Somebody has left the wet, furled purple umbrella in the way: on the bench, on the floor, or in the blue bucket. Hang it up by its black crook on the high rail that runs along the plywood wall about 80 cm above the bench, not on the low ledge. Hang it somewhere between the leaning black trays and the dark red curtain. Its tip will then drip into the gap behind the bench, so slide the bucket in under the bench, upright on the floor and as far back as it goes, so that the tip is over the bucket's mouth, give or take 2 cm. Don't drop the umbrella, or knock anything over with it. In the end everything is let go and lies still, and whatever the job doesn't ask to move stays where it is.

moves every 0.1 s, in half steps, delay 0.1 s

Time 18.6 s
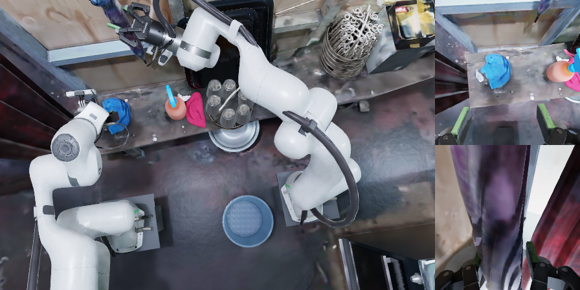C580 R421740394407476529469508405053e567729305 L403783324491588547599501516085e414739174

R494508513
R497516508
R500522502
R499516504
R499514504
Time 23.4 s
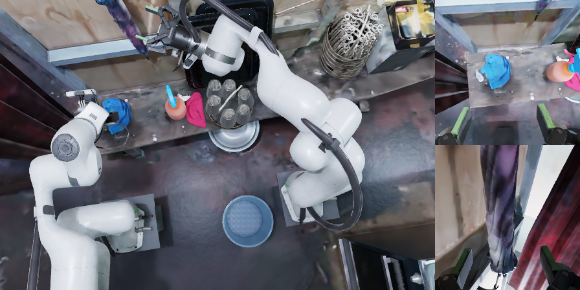C580 R443747391406483529468519407085e579719292 L403783324491588547599501516085e414739174

R658544494545516441500e558462397
R690550496550520436500e566470384
R716548497549520434500e569480376
R730544489546520437500e572492371
R725538482541518440500e571506377
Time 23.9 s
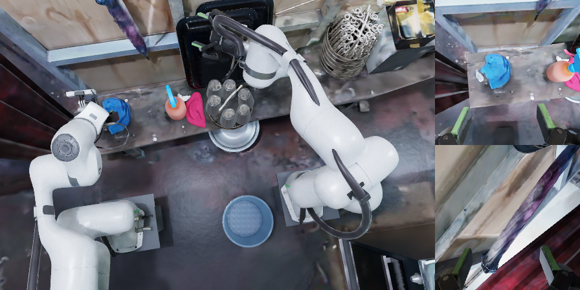C580 R490758392413519546480572433085e594712266 L403783324491588547599501516085e414739174

R702538474534516449500e567516388
R666534471526512458500e557522409
R623526474520508469500e545522433
R570518482511504482500e528514460
R521506494503502492500e510506488
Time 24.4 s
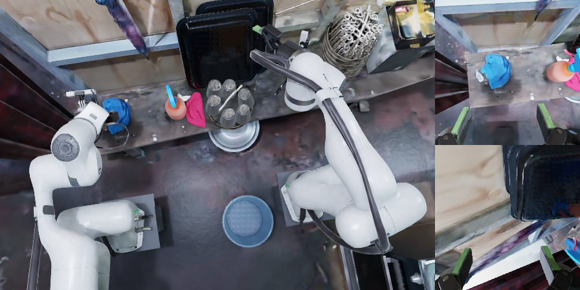C580 R535766386431535563505590456085e607716242 L403783324491588547599501516085e414739174

hold
hold
hold
hold
hold
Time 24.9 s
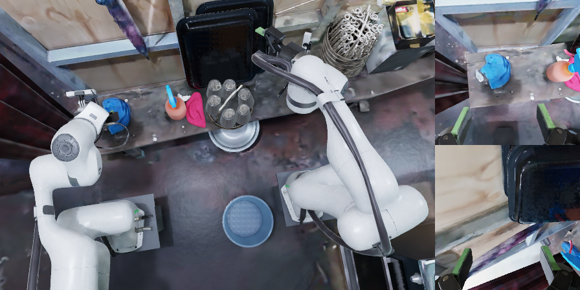C580 R536766386432535564506590457085e609716240 L403783324491588547599501516085e414739174

hold
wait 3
L506508503498502502500e495494505
L519528508492508509500e485478518
L542558514485514518500e470456539
L568586517479522525500e458436563
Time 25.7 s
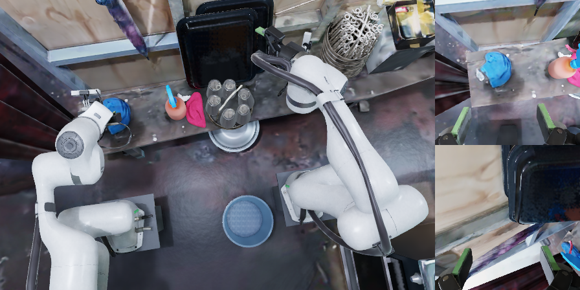C580 R536766386432536564506590457085e609716241 L405787325489589544599507512085e412736177

L591608515476532532500e456426585
L611622502475540536500e462424607
L629634485476548540500e473428623
L643642461479558539500e490438634
L648650434479564537500e509450638
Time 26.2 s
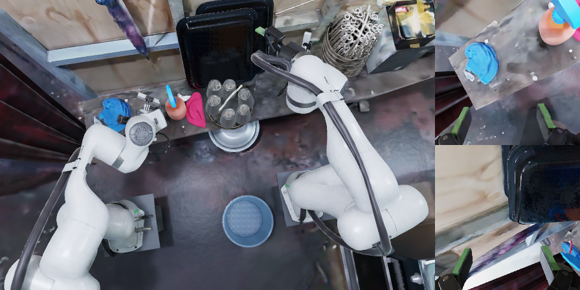C580 R536766386432536564506590457085e609716241 L433818323473591531588536470085e404719201

L645650407482566531500e530466636
L633642384483568525500e546480624
L614630366484566519500e556494606
L584614361485558516500e559504586
L562592373488548512500e557510567
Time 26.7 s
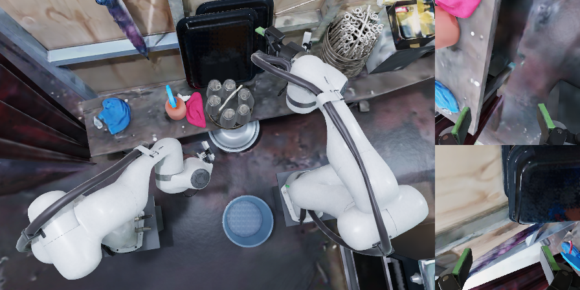C580 R536766386432536564506590457085e609716241 L466855293470589534541544420085e412712231

L539566399491534506500e546512547
L521536443493520503500e528508525
L507512483498508502500e509502508
hold
hold
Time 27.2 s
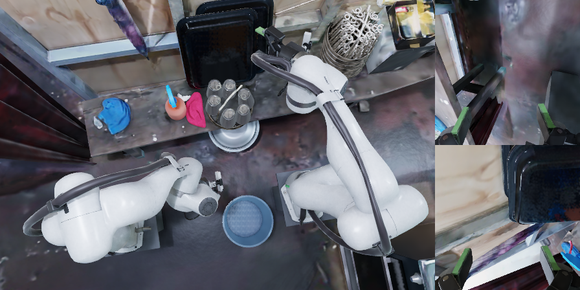C580 R536766386432536564506590457085e609716241 L473867275473590534520540411085e421714240

hold
hold
L509502498500502500500e503502505
L528510489496510497500e515506517
L557522476492520497500e532514534
L584536461489530496500e554524551
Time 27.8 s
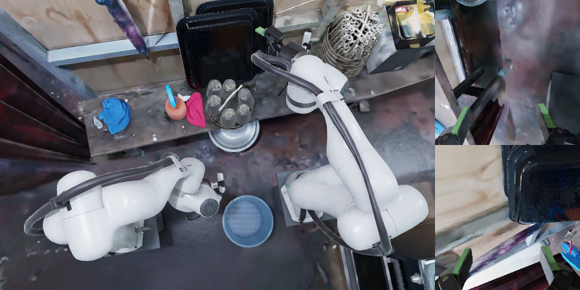C580 R536766386432536564506590457085e609716241 L477868274476591534515538409085e424716243

L603548448489538496500e572536560
L614560433487544494500e585550560
L614574419485546493500e595564558
L613588407483548495500e604580552
L604602397485550495500e609596538
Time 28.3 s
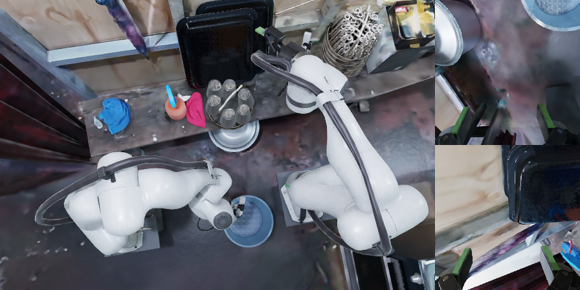C580 R536766386432536564506590457085e609716241 L504883256492596528480526406085e443728256

L590612388485550495500e607608524
L568620384485550495500e600616508
L548624385487548496500e591618494
L528622391489544496500e576618483
L511616398490540498500e564612475
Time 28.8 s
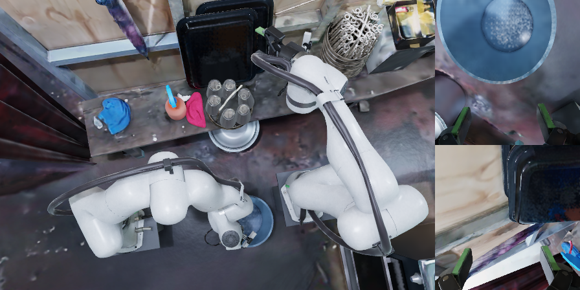C580 R536766386432536564506590457085e609716241 L521917223506599514436514424085e469758259

L497604414490534498500e548600472
L490586431492528499500e533584474
L489564449494520499500e522562480
L495534471498512500500e510534488
L502510490e503510496
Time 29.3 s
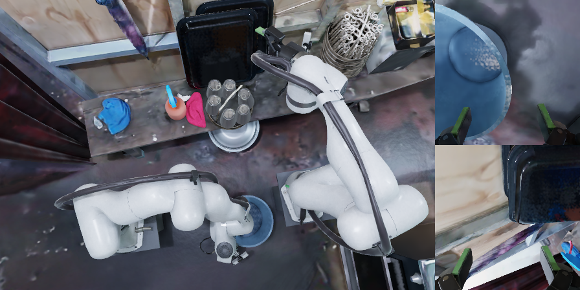C580 R536766386432536564506590457085e609716241 L518937207508599507420510440085e479777254

L504496501
L504496501
L502496498
L503496496
L502496498
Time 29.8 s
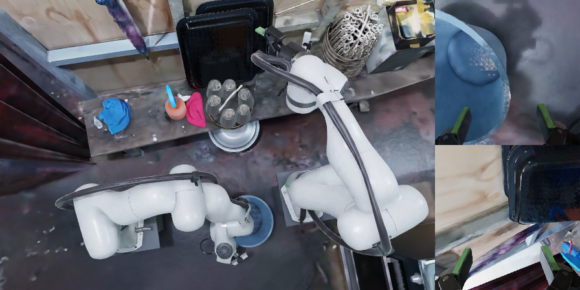C580 R536766386432536564506590457085e609716241 L519937207508599507420510441085e479779253

hold
hold
hold
hold
L500522502500500500470
L501544506500502500470
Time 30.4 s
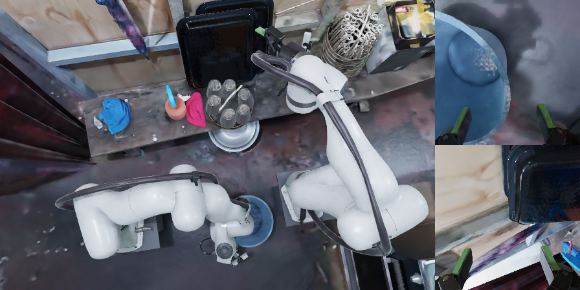C580 R536766386432536564506590457085e609716241 L519937207508599507420510441083e479779253

L503542505500502500473
L506536501498502500483
L510526502500500498492
L506534503
L502532500
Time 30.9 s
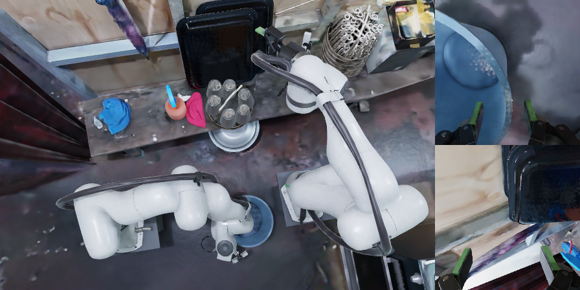C580 R536766386432536564506590457085e609716241 L519946208508599506420510441055e480786253

L506520499
L508514501
L504518501
L502520500
L504518499
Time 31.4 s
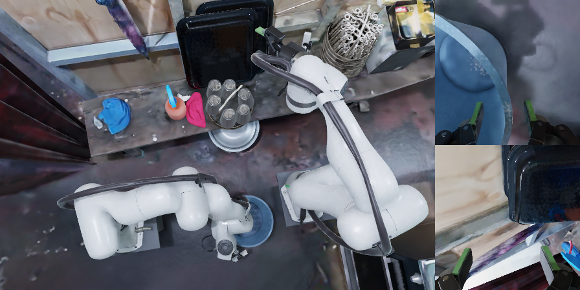C580 R536766386432536564506590457085e609716241 L520951208508599507420510441055e481791253

L504516499
L502512498
L502506500
hold
hold
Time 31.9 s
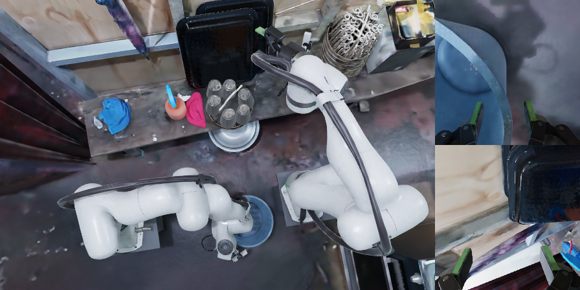C580 R536766386432536564506590457085e609716241 L520953208508599507420510441055e481794252

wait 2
L502502500500500500460
L500504500500500500460
L500504500500500500460
L500504500500500500460
L502502500500500500466
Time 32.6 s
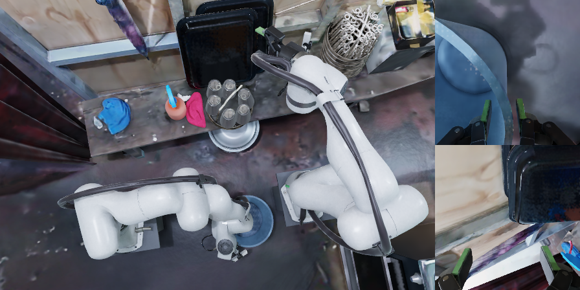C580 R536766386432536564506590457085e609716241 L520953208508599507420510441029e481794252

L500500500500500500475
L498500498500500500485
L498500498500500500494
L498500500500500500495
L498500500500500500495
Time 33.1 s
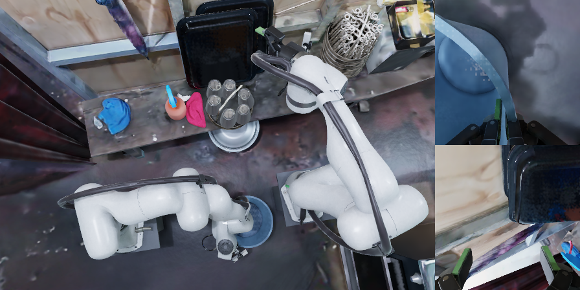C580 R536766386432536564506590457085e609716241 L520953208508599507420510441004e481793252

L486474501498494500495
L473448505498488500495
L450428517498476500495
L440428526500466498495
L444456518500472500495
L464476510500484500495
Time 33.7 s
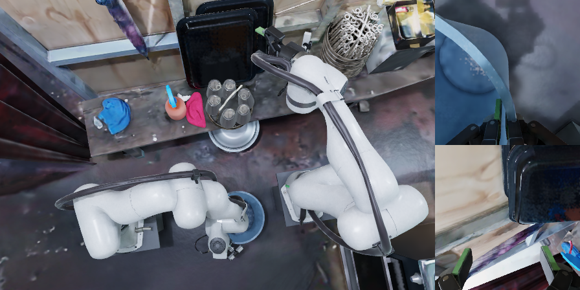C580 R536766386432536564506590457085e609716241 L509942211506600506433509427004e479781255

L489486506500490498495
L490486508500490498495
L488486508500492498495
L493486507500494498495
L493488507500494498495
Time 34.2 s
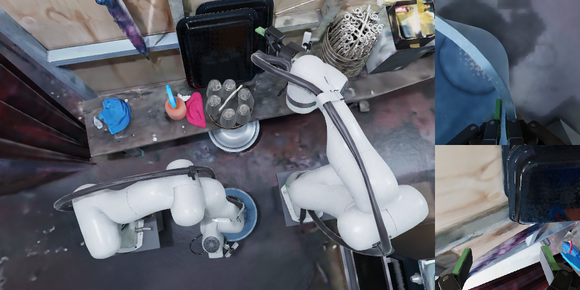C580 R536766386432536564506590457085e609716241 L503939212506600506440508420004e478777258

L491486506502494498495
L493488507502494498495
L497490504
L504494503
L507494505
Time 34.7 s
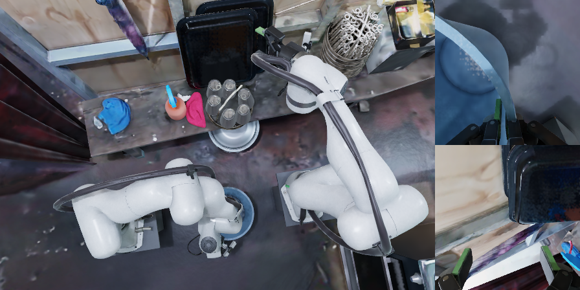C580 R536766386432536564506590457085e609716241 L501938212506600506444509418004e477776258

L507494505
L506494503
L506496503
L504496503
hold
hold
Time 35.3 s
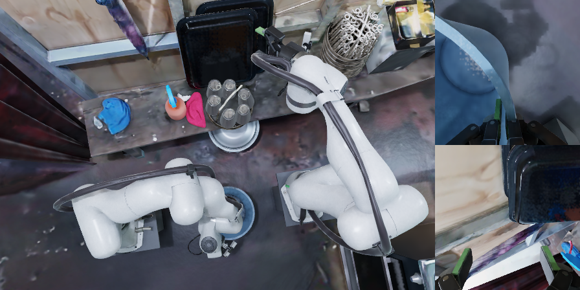C580 R536766386432536564506590457085e609716241 L502937213506600507444509418004e477775259

hold
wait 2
L496502522500494500495e496500513
L488506577500480500495e482498545
L464510652502462498495e461494590
L432512707500448500495e434492628
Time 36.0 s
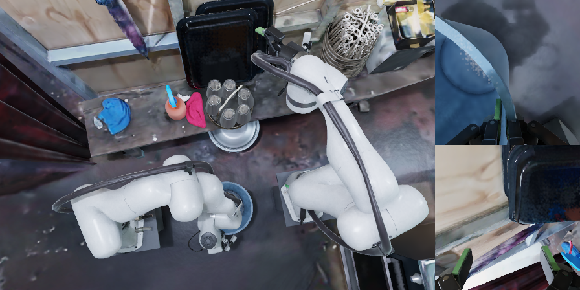C580 R536766386432536564506590457085e609716241 L500938223506599509453511413004e474775264

L391510720498438500495e409490642
L362506700498436500495e395488631
L345500667500438500495e388486610
L350496621498444502495e395486584
L375496581498456502495e414490559
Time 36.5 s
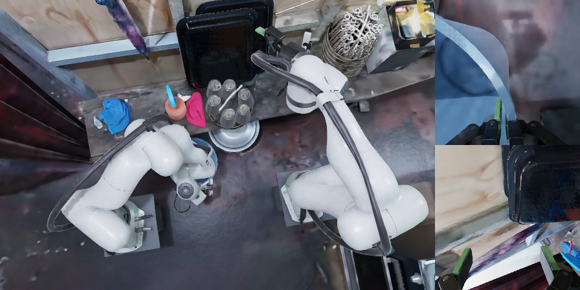C580 R536766386432536564506590457085e609716241 L463940277498599511513511401004e450772296

L424498539498474500495e448494531
L476498508500492500495e489498506
L505498493
L509500496
hold
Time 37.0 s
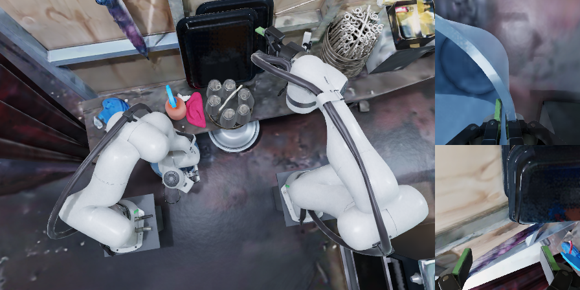C580 R536766386432536564506590457085e609716241 L454939281497599510523510403004e440771302

L493502505
hold
L505500497
L505502497
hold
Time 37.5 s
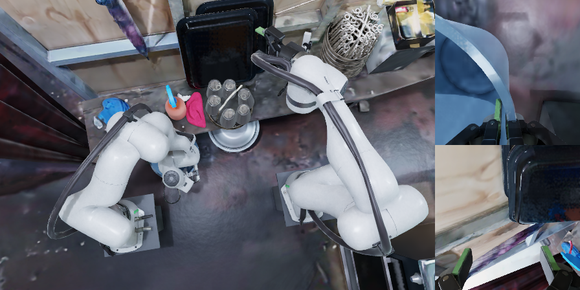C580 R536766386432536564506590457085e609716241 L454939282497599510523510403004e440771302

hold
hold
hold
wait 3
L500522500
L500540500
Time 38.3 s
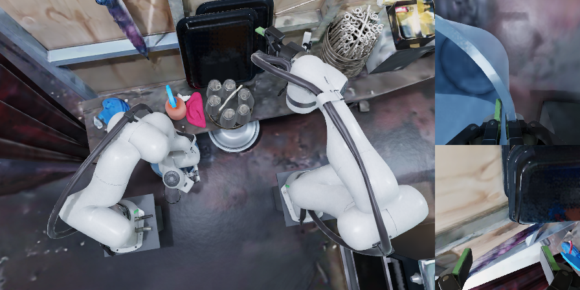C580 R536766386432536564506590457085e609716241 L454940282497599510523510403004e440773302

L500550498500502498495
L500540498
L502526502
L501514504
L500514500
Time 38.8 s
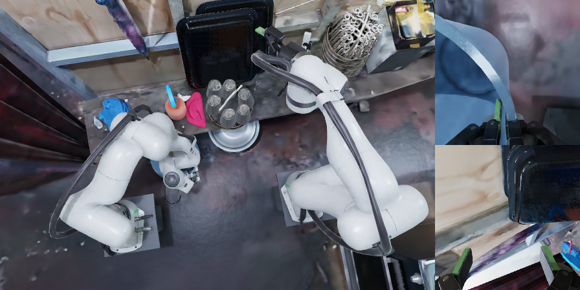C580 R536766386432536564506590457085e609716241 L454950282498599510523510403004e440781305

L500512500
L500516500
L500518500
L500516500
L500516502
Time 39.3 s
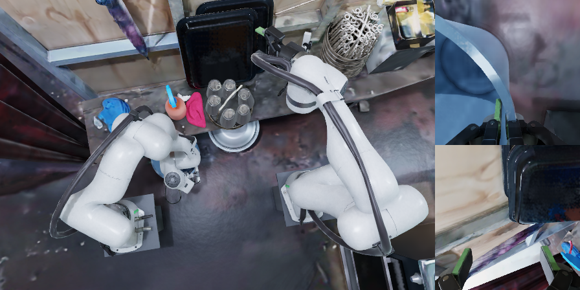C580 R536766386432536564506590457085e609716241 L454953281498599510522510403004e440784305

L497510504500502500540
L497508504500502500540
L497508504500500500540
L499504496498500500540
L500502498500500500536
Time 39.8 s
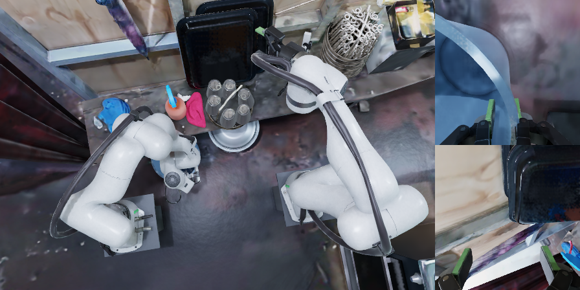C580 R536766386432536564506590457085e609716241 L454954282498599510522510403028e440785305

L500502500500500500528
L500502500500500500519
L500502498500500500510
hold
hold
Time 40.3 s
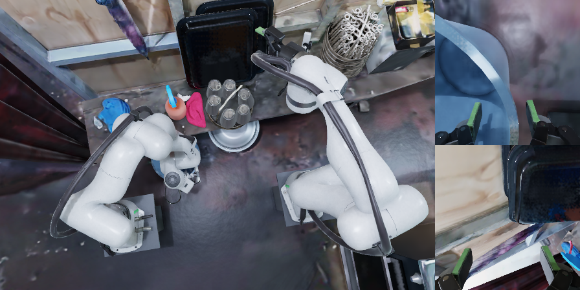C580 R536766386432536564506590457085e609716241 L454954282498600510522510403060e440786305

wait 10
L493496527515498505500
L486492556531498508500
L482488566539500511500
L485486558537500509500
L482490566539500509500
